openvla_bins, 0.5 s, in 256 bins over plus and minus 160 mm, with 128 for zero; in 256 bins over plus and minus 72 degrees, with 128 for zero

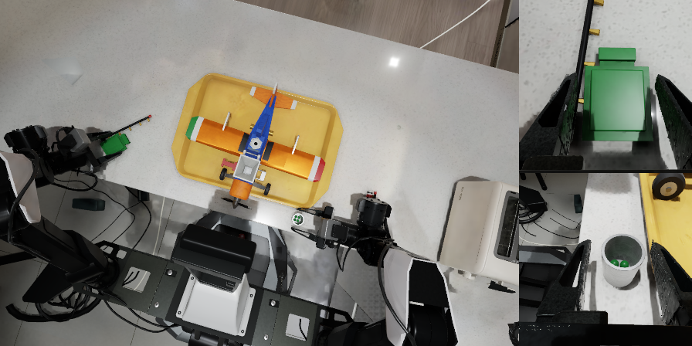R 103 122 773, -91 -22 36, 27 -96 9, 46. L -394 -80 805, 69 -39 61, 54 84 -8, 57. Camera 810, -1 -9 -100

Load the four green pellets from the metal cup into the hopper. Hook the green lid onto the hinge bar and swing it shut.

124 127 131 128 128 129 0 130 126 131 128 127 128 25
